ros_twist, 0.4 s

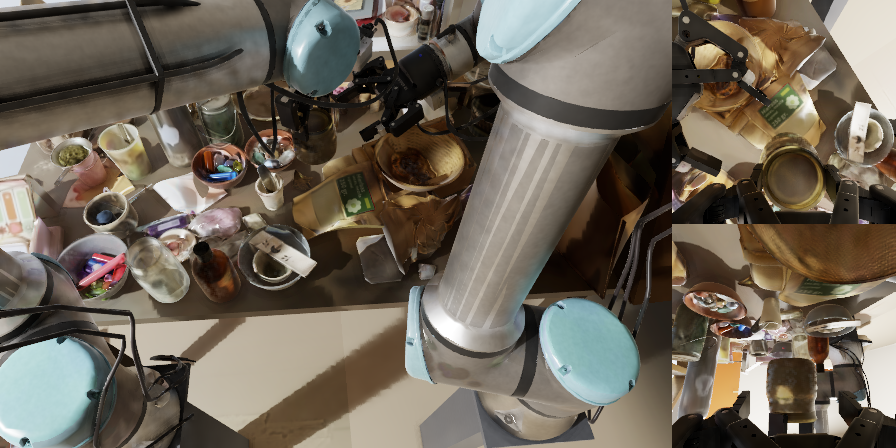R 411 -65 206, -32 88 -34, -94 -34 0, 88. L 386 -5 229, 0 0 -100, -83 56 0, 63. Camera -123 -10 724, 53 -3 -85, -8 -100 -1

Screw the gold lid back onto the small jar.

right_twist: {linear: {x: 0.000, y: 0.001, z: 0.000}, angular: {x: 0.00, y: 0.00, z: 0.00}}
right_gripper: {position: 0.088}
left_twist: {linear: {x: -0.005, y: -0.001, z: 0.000}, angular: {x: 0.00, y: 0.00, z: 0.00}}
left_gripper: {position: 0.024}
